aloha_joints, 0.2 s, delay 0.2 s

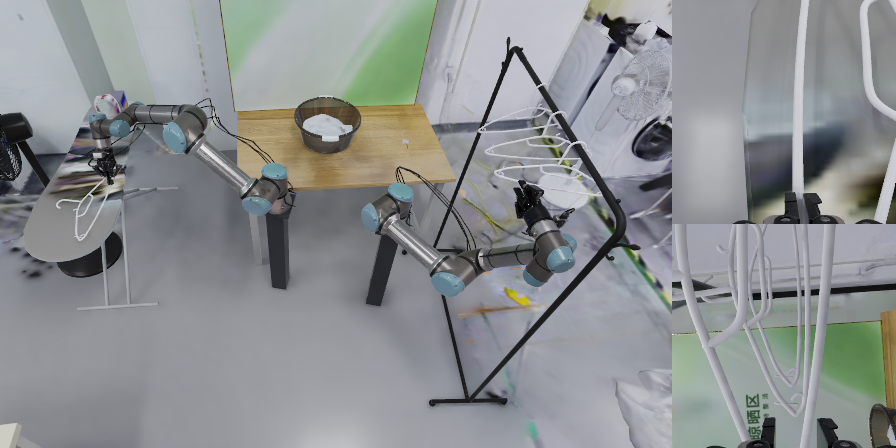R joints 141 -182 56 -56 -124 273, -262 -643 581, 96 29 3, 1 7 -100, 30. L joints 168 -35 51 -93 -67 61, -73 1093 43, -42 -11 -90, -26 97 0, 7. Camera -1387 -127 1539, 65 5 -76, 16 -98 7
[2.935, -0.606, 0.883, -1.629, -1.169, 1.057, 0.08, 2.466, -3.179, 0.972, -0.974, -2.168, 4.764, 0.34]

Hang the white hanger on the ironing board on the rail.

[2.904, -0.654, 0.927, -1.604, -1.189, 1.065, 0.00, 2.466, -3.179, 0.972, -0.974, -2.168, 4.764, 0.34]
